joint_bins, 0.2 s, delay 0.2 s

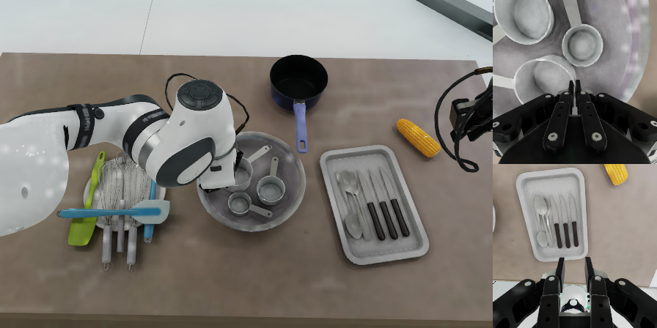R joints 12 -21 -8 -120 -4 100 2, 449 -386 314, 0 0 -100, 7 -100 0, 27. L joints -4 12 -38 -123 8 135 84, 452 56 64, 0 -5 -100, -79 61 -3, 5. Camera 143 -4 790, 45 1 -89, 3 -100 0

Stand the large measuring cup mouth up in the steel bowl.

128 128 128 128 128 128 128 80 128 128 128 128 128 128 128 7
